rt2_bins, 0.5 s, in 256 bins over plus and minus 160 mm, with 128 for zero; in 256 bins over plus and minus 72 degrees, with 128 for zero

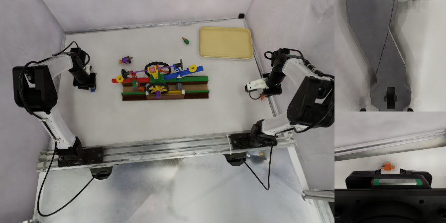R 218 -503 68, -3 -19 -98, -99 13 0, 36. L 362 373 16, 0 -1 -100, 0 -100 1, 35. Camera -145 5 885, 36 -2 -93, -9 -100 -2

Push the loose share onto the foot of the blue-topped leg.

0 127 128 128 128 128 128 157 128 128 128 128 128 128 190
